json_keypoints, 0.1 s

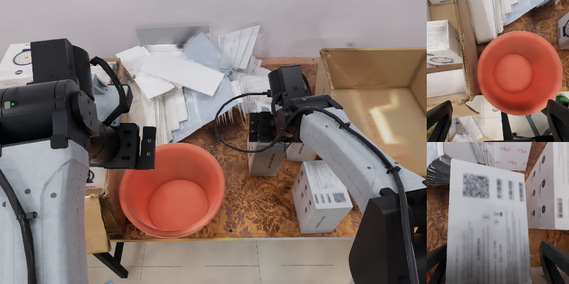R 440 -107 168, 54 -2 -84, -3 -100 0, 93. L 274 209 315, 46 -2 -89, -3 -100 1, 98. Camera -9 51 720, 60 -1 -80, -1 -100 0
{"right": {"points": [374.7, -104.6, 269.0, 441.6, -50.3, 168.1, 437.7, -163.2, 168.1]}, "left": {"points": [219.4, 210.8, 421.1, 272.9, 149.5, 314.9, 276.0, 267.7, 314.1]}}

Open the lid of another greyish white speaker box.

{"right": {"points": [374.7, -103.5, 271.1, 441.7, -50.6, 169.8, 437.9, -163.0, 171.0]}, "left": {"points": [219.4, 210.8, 421.2, 273.0, 149.5, 315.0, 276.1, 267.7, 314.2]}}
